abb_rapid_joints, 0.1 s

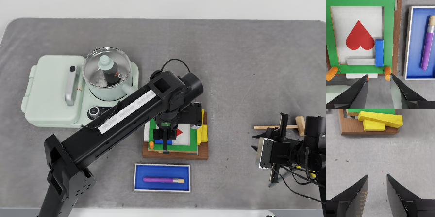R joints -9 54 52 -59 -29 -87, 237 -261 173, 45 37 -81, 89 -15 42, 22. L joints -50 124 125 -90 -1 41, 277 -7 146, 1 1 -100, -100 3 -1, 24. Camera 8 12 849, 44 -2 -90, 1 -100 3
T_ROB_R: MoveAbsJ [-8.6,54.0,52.5,-58.7,-29.1,-87.2], vmax, fine, tool0;
T_ROB_R: g_MoveTo 22.4;
T_ROB_L: MoveAbsJ [-50.2,123.5,124.5,-89.6,-0.8,41.3], vmax, fine, tool0;
T_ROB_L: g_MoveTo 23.5;

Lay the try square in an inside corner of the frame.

Stop;
